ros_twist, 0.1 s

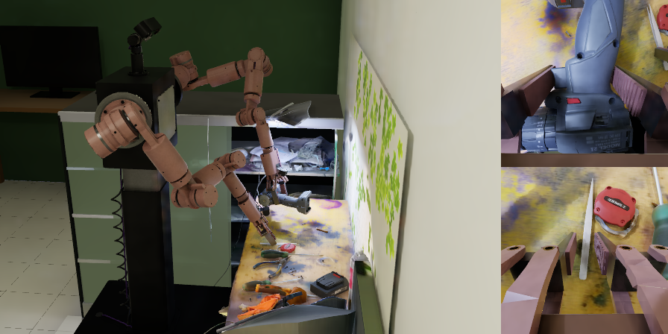R 401 -23 20, 53 7 -85, 12 -99 -1, 22. L 423 153 97, 27 -15 -95, -39 -92 3, 63. Camera 508 -1776 931, -10 93 -34, 99 10 0

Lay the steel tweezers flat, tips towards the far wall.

right_twist: {linear: {x: -0.006, y: 0.000, z: -0.010}, angular: {x: 0.00, y: 0.00, z: 0.00}}
right_gripper: {position: 0.022}
left_twist: {linear: {x: 0.000, y: 0.000, z: 0.000}, angular: {x: 0.00, y: 0.00, z: 0.00}}
left_gripper: {position: 0.040}
